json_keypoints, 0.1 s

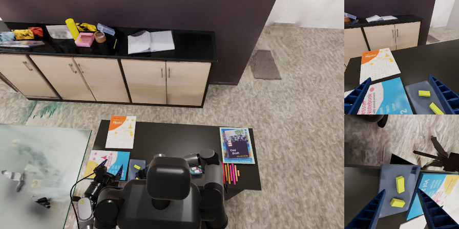R 215 165 68, -2 50 -87, -27 83 48, 59. L 247 312 206, 93 -27 -26, -28 -96 1, 101. Camera -110 -42 1379, 53 1 -85, 5 -100 1
{"right": {"points": [216.9, 105.1, 171.7, 225.6, 131.9, 48.5, 204.2, 197.6, 86.6]}, "left": {"points": [135.7, 344.7, 236.2, 230.4, 254.1, 206.5, 263.8, 370.4, 204.7]}}

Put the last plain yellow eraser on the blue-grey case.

{"right": {"points": [221.4, 91.1, 208.4, 236.5, 102.1, 75.8, 203.7, 200.6, 133.5]}}
